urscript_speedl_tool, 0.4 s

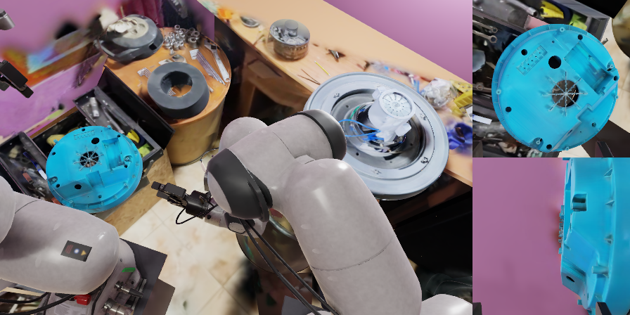R -185 855 323, -95 -2 31, 0 100 6, 84. L -497 600 473, 20 98 -4, 90 -20 -38, 83. Camera 1110, 7 89 46, 100 -8 0

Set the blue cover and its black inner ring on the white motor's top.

speedl(in_tool([0.015, 0.092, 0.045, -0.04, 0.26, 0.07]), a=5) # right
rq_move(14) # right
speedl(in_tool([-0.009, -0.040, 0.016, -0.02, -0.06, 0.01]), a=5) # left
rq_move(18) # left
